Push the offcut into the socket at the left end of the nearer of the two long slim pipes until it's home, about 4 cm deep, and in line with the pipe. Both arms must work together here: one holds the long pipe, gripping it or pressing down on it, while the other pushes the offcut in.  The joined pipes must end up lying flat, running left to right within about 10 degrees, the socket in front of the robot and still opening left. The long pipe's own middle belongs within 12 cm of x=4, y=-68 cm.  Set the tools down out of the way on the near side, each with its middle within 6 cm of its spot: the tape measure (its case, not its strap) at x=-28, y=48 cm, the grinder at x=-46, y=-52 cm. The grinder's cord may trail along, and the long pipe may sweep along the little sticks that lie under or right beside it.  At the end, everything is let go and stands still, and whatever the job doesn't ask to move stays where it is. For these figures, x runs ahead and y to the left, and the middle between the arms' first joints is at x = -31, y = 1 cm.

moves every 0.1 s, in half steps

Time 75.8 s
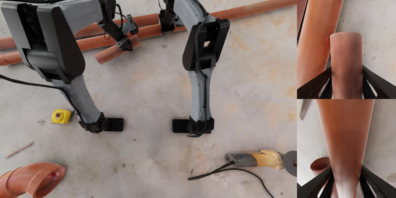C581 R522631381491592538519539410052 L470628351535593513548494413053

R496464512509500501490 L496454510512500502490
R495464515510498502490 L496460510512500502490
R496464517512498502490 L496476506507500501490
R496466517512498502490 L496494502
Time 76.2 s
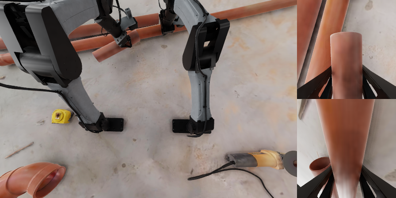C581 R522631381492592537519538410052 L470621352535592518548499413053

R496466517510498502490 L496506500
R495466515510500502490 L496508500
R497468514510500502490 L497508499
R498478510507500501490 L499506498
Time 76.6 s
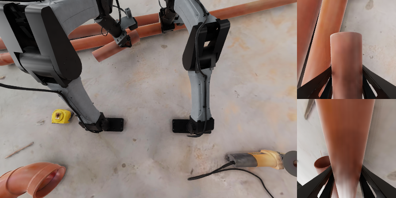C581 R522629382491591540520540411052 L470621352535592518549499413053

R500482504 L499506498
R499484503 L499506498
R499484503 L499506498
R500486500 L499506498
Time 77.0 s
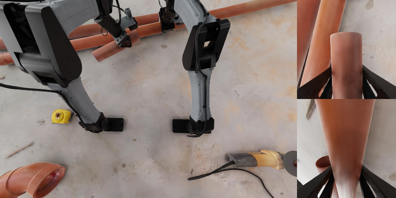C581 R522629383491591541520542411052 L470621352534592518548499412053

R499486498 L501506497
R499486498 L501506497
R499486498 L499506498
R501488497 L499506498
R502488499 L499506498
R502488499 L501506497
R500492500 L501506497
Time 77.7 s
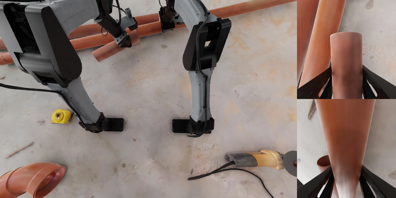C581 R522627383491591541520542412052 L470621352534592518548499412053

R500496500 L499506498
L499506498
R502504499 L499506498
R502504499 L501504497
R502504499 L501504497
R517504493 L478504479498504501490
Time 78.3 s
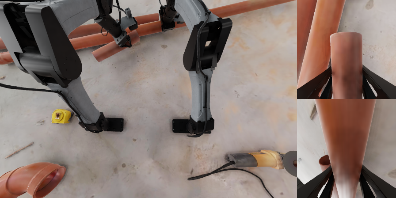C581 R522627383491590542520543412052 L470622352534592518548499412053

R531504487497502499490 L453502461498506501490
R545502483497502497490 L435500443501508502490
R537498491 L448478463506506500490
R561496490500502496490 L455460471512510497490
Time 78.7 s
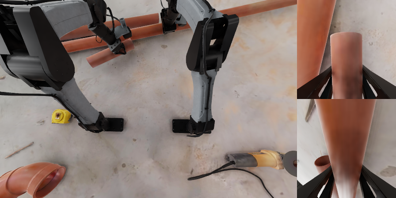C581 R524627380491591540519541411052 L461626344532594513546496411053

R580496484501504493490 L458462466512512497490
R598498475498504490490 L447470451507512497490
R584500483498504490490 L459474463507510495490
R586502484499504487490 L460476462507510495490
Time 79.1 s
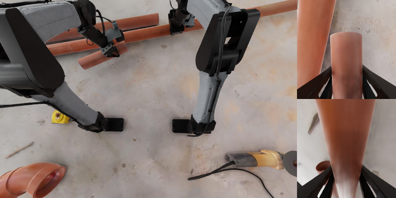C581 R535626376493591540517540410052 L453624338532594513543498410053

R587506481499504487490 L461476458507512495490
R596510471496504486490 L451476449505512496490
R584510478496502486490 L463476463507510495490
R591512479498502484490 L466478464507510495490
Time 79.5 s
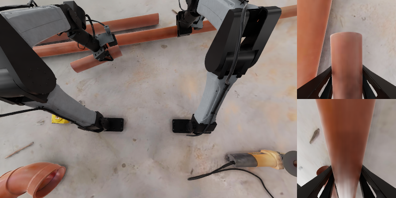C581 R544625372495592539515540409052 L445623333533594512540497408053

R594512476498502484490 L465480458507512495490
R604514468495502483490 L455478449507512495490
R588514477495502483490 L468478464507510497490
R592514477494502481490 L469478467507510497490
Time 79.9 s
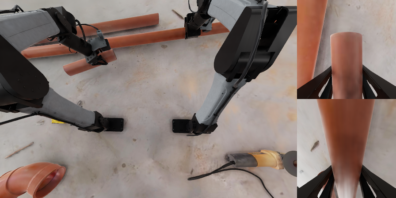C581 R554625368498592539513539409052 L438622326534594511536497407053

R595516473494502481490 L467482462507510497490
R605516467493502479490 L457482453505510496490
R591516473494500481490 L470482465507508495490
R597516473493502479490 L474482468507510497490
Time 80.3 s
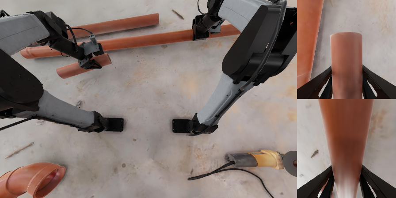C581 R566624364501592539511538408052 L431622320534594509533497406053

R598518470493502479490 L472484464507510497490
R606518464493502479490 L463484457506510498490
R592518471492502480490 L472484468507508497490
R596518466492502480490 L474486470507510497490
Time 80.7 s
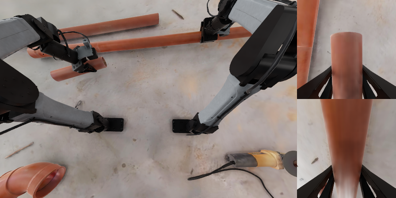C581 R576624361505592538510538408052 L425621316535593508530497405053

R598518466492502480490 L473486466506510498490
R607518460489502479490 L466486460506508498490
R593518468491502478490 L477486471506506500490
R598518466490502476490 L478486472506508500490
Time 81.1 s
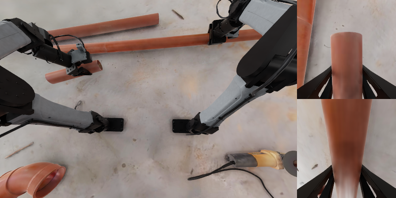C581 R587624357508592538508537408052 L419621311536593508527498404053

R602520460488502477490 L476488469504508500490
R614520457487502475490 L468488464504508500490
R599518463488502477490 L475488471505506502490
R600518460487502475490 L478488474503506503490
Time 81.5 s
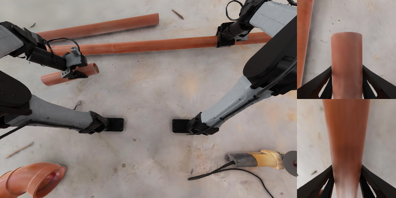C581 R598624353511592537506536407052 L415620307537593507524498403053

R602518460487502475490 L478488472503506503490
R612520456487502475490 L472488468503506501490
R598520459486502478490 L477490477503506503490
R601522456486502476490 L482490482503506503490
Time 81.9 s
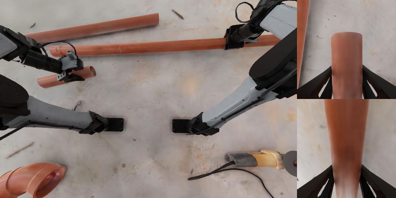C581 R609624349515592537505536407052 L411620303537593506522497403053

R603522457484502476490 L485490485503504503490
R613522453484502476490 L480488482
R599522461484500478490 L483488485
R604522463484502476490 L490490491
